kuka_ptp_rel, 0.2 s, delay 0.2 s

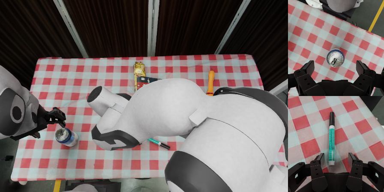R joints 32 24 17 -129 -16 121 127, 278 31 37, -23 -47 -85, -93 37 5, 50. L joints 12 -37 12 -164 6 115 125, 248 351 213, -18 -10 -98, -46 89 0, 85. Camera 108 -2 899, 39 3 -92, 5 -100 -1

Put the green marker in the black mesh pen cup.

R: PTP_REL {A1 -0.01, A2 0.35, A3 -0.24, A4 -0.52, A5 -0.30, A6 0.80, A7 0.18}
R: GRIP(49.6)
L: GRIP(85.0)
